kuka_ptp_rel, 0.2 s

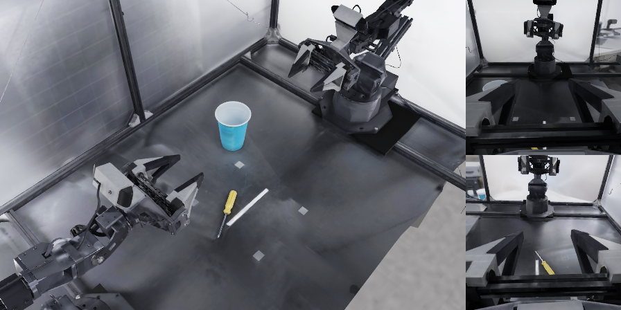R joints -2 -57 68 -1 -10 -3, 12 -178 298, 3 100 -4, 100 -2 7, 57. L joints 0 -55 68 0 -15 0, 6 175 308, 2 -100 3, -100 -2 2, 57. Camera -390 471 912, 45 -47 -76, -72 -69 0

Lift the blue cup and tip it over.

R: PTP_REL {A1 -2.79, A2 0.91, A3 -3.09, A4 -3.20, A5 11.13, A6 -6.61}
R: GRIP(51.6)
